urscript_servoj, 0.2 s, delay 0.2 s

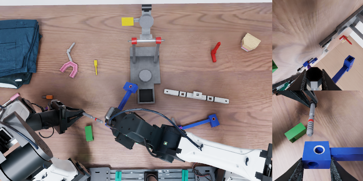R joints 67 85 49 -7 4 4, 169 124 134, 35 65 -68, 88 -48 -1, 31. L joints 38 99 46 -62 54 -12, 227 260 76, 32 -78 -53, 77 -11 63, 16. Camera 22 55 891, 33 0 -94, -1 -100 0
servoj([1.1768, 1.4897, 0.8632, -0.1191, 0.0640, 0.0743]) # right
rq_move(169) # right
servoj([0.6639, 1.7328, 0.7985, -1.0845, 0.9489, -0.2047]) # left
rq_move(209) # left

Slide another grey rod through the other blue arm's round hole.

servoj([1.1858, 1.4665, 0.8620, -0.1077, 0.0859, 0.0731]) # right
rq_move(255) # right
servoj([0.6670, 1.7368, 0.8023, -1.0915, 0.9702, -0.2116]) # left
rq_move(249) # left
